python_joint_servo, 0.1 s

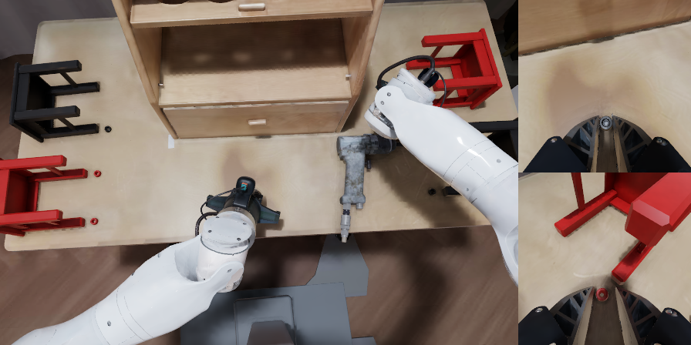R joints -36 -48 17 -70 117 1 -68, 554 -377 18, 41 -46 -78, -74 -67 0, 24. L joints 74 -59 -31 -114 -72 38 60, 372 15 14, 57 -20 -80, -32 -95 0, 14. Camera 191 2 771, 29 -1 -96, -8 -100 -1
right.servo_j([-0.637, -0.830, 0.295, -1.226, 2.042, 0.017, -1.183])
right.gripper.move(0.024)
left.servo_j([1.298, -1.022, -0.533, -1.982, -1.260, 0.660, 1.042])
left.gripper.move(0.014)

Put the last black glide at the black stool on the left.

right.servo_j([-0.641, -0.757, 0.297, -1.364, 2.051, 0.030, -1.205])
left.servo_j([1.284, -0.962, -0.585, -2.024, -1.306, 0.687, 1.030])
left.gripper.move(0.000)
